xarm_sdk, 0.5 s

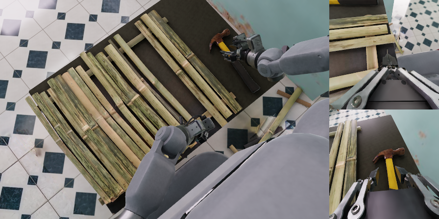R 404 -503 50, 64 -7 -77, -11 -99 0, 50. L 190 -233 25, -11 -63 -77, -98 17 0, 2. Camera 140 43 1157, 19 -15 -97, -62 -78 0
right.set_servo_cartesian([403.8, -503.5, 49.6, -179.9, -40.0, -6.5])
right.set_gripper_position(479)
left.set_servo_cartesian([190.4, -233.3, 25.3, -179.9, -39.9, -100.1])
left.set_gripper_position(17)

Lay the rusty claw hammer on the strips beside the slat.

right.set_servo_cartesian([407.5, -510.5, 38.5, -180.1, -40.4, -5.9])
right.set_gripper_position(484)
left.set_servo_cartesian([188.3, -233.0, 18.0, -179.8, -39.8, -100.1])
left.set_gripper_position(0)
